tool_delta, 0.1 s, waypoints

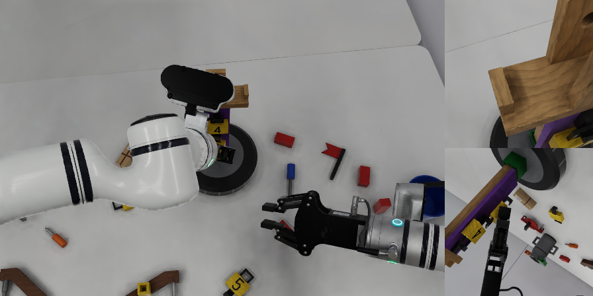R 73 601 201, -91 30 29, -5 62 -79, 20. L -17 658 342, 14 87 47, 96 0 -29, 35. Camera 799, 0 89 46, 100 0 0

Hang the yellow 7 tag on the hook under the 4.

R500500500500500500499 L501501500500502499489
